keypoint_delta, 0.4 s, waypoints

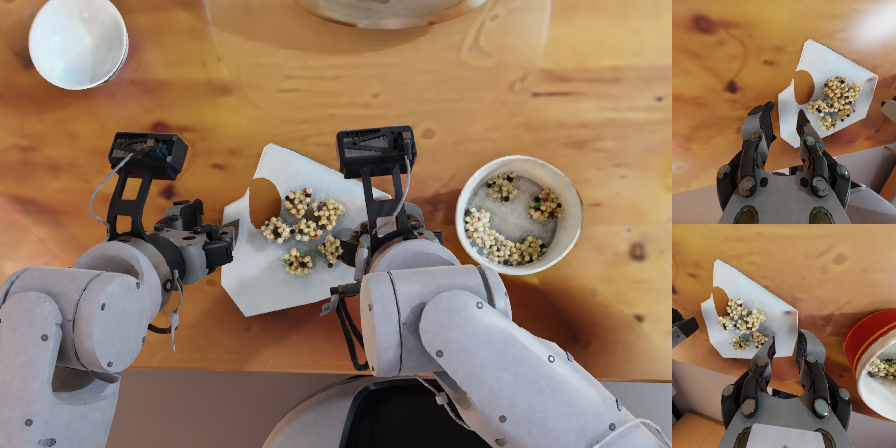R -61 830 41, -22 92 33, 97 20 11, 29. L -236 832 42, 21 92 33, 98 -20 -7, 29. Camera 874, -13 99 6, 99 13 0

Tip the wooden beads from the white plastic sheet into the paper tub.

R505527500504501499496499498 L499523500495502501504500500
